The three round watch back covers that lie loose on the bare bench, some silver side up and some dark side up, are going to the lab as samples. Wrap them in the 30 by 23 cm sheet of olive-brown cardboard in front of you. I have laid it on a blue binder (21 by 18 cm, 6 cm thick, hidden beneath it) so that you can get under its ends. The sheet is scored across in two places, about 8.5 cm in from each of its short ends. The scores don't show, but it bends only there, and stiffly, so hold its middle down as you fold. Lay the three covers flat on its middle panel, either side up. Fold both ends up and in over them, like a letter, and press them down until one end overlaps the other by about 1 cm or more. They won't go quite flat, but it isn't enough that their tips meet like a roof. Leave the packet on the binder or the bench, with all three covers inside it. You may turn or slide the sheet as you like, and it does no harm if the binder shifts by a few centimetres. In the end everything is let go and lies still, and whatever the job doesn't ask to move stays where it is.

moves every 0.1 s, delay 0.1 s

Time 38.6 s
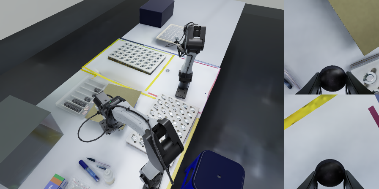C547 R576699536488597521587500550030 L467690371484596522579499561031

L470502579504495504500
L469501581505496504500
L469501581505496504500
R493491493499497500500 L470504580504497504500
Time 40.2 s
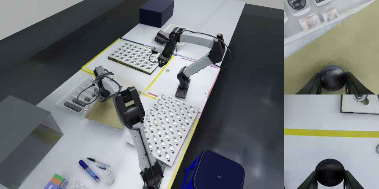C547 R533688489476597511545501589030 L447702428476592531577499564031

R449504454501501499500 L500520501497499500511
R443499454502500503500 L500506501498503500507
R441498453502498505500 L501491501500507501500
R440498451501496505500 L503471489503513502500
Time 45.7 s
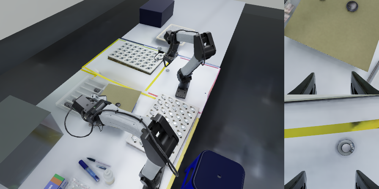C547 R550704515485598510558501582055 L458679377494580560599499510042

R496515515505496506500
R493502512505497506500
R492494510505498506500
R494493505503499505500
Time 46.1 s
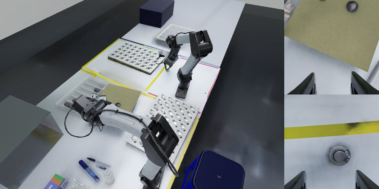C547 R551712518484598511554500584055 L458679377494580560599499510042

R495494502501500504500
R496494500500500504500
R497494499500500503500
R498494500
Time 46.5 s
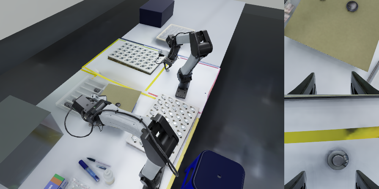C547 R550712519481598512554500584055 L458679377494580560599499510042

R498495500
R499496501
R500497501
R500497501
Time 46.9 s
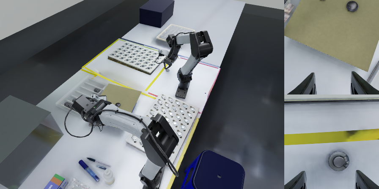C547 R550711519480597513554500584055 L458679377494580560599499510042

R500498501
hold
hold
hold
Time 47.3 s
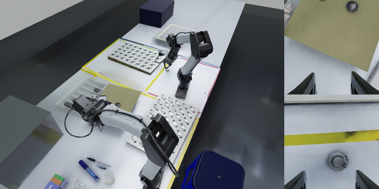C547 R549710519479597513554500584055 L458679377494580560599499510042

R503510502
R505520504
R507530505
R507537503
R503529503
R500520504
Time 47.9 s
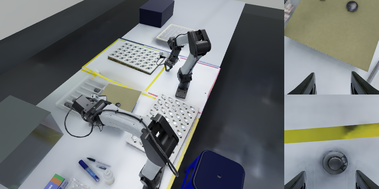C547 R552718519481598511555502583055 L458679377494580560599499510042

R498513504502499501500
R499513501
R500513498
R500513497
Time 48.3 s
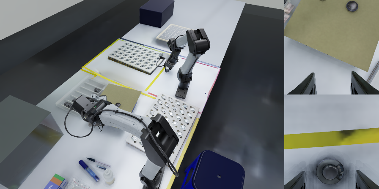C547 R552720521480597513555500584055 L458679377494580560599499510042

R500511497499499500489
R501510496499499500489
R501509495499499500493
R501508495
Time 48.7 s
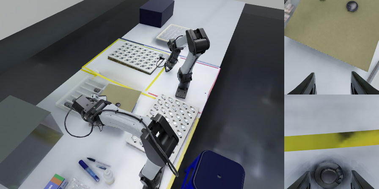C547 R552721522480597514554499584044 L458679377494580560599499510042

R501508495
R501508495
R501507496498500500481
R500504498499500500481
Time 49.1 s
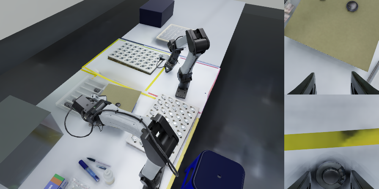C547 R552722521480597513554500584039 L458679377494580560599499510042

R501503499499500499490
R502503499499500499494
R502503498499500499494
R502503498499500499494
R502492498499500499504
R502481498
R502459499
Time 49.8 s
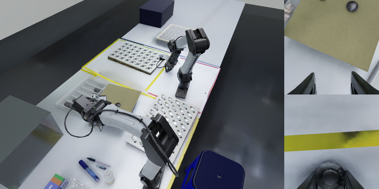C547 R551722520479597513554501584031 L458679377494580560599499510042

R501439502
R501435501
R503443493
R505468486494501498500
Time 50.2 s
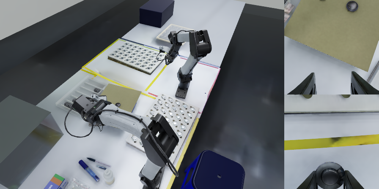C547 R550703525477596518554497584031 L458679377494580560599499510042

R505484485494501497500
R505493488496500498500
R503493493
R502492497
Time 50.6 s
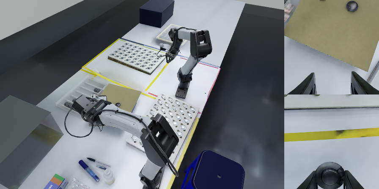C547 R551701521479597513554501584031 L458679377494580560599499510042

R501492498
R501492500
R501494501
R501497501
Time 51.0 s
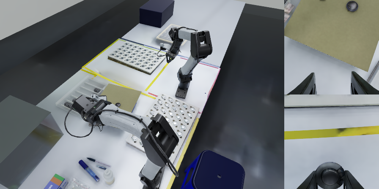C547 R552700521479597513554501584031 L458679377494580560599499510042

hold
hold
hold
hold
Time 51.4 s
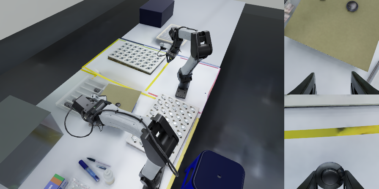C547 R552699521479597513554500584031 L458679377494580560599499510042

R493489492500498500500
R487479483500496500500
R473473462500492500500
R465474445499490500500
R461486431496491499500
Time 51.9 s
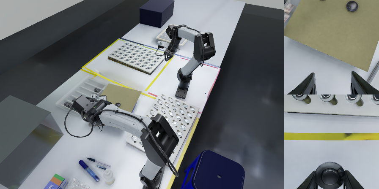C547 R545692515477596514545497589031 L458679377494580560599499510042

R462496429495494498500
R462503431495498497500
R461504434497501497500
R458504438499503498500
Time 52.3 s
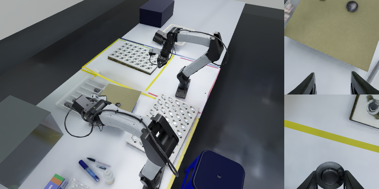C547 R530689489475597506522500597031 L458679377494580560599499510042

R454501441500503500500
R448501442501503502500
R445501441501502504500
R443499439500500505500
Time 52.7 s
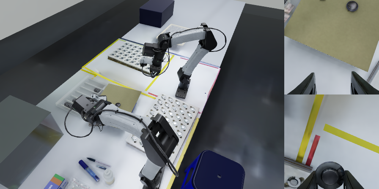C547 R518690466481598503511500599031 L458679377494580560599499510042

R443499437500498505500
R443500436500496505500
R444502434500494504500
R446504434500493503500
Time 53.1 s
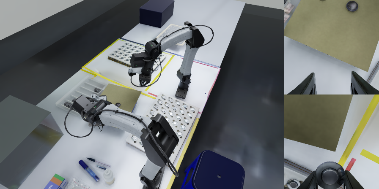C547 R501689444479598501502500600031 L458679377494580560599499510042

R447506434500492503500
R457519446501494502500
R467532457501496501500
R480541474
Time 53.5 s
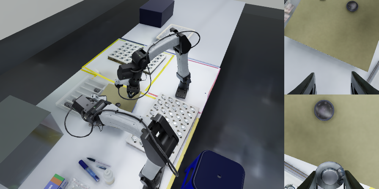C547 R485691423477597497492501600031 L458679377494580560599499510042

R484543483
R488531490
R492524494
R496521498
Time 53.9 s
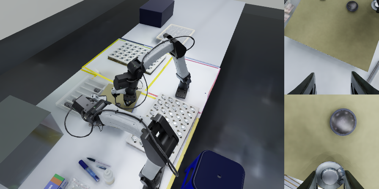C547 R482700418477597497491501600031 L458679377494580560599499510042

R497520498
R499520500
R499519500
R500518500503501499514
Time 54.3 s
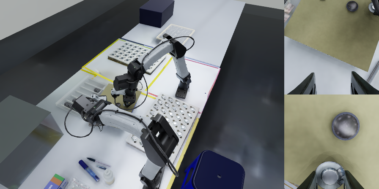C547 R481701417476597496491502600031 L458679377494580560599499510042

R500516500503501499512
R500516501503501499507
R501515500
R501513501
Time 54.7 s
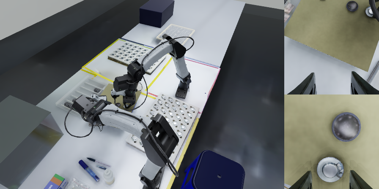C547 R480703417476597497491501600042 L458679377494580560599499510042

R501509501
R499488500493503501500 L501502514501503500494
R499469500485506502500 L501505528502507499494
R505454513471511504500 L501508549504513499486
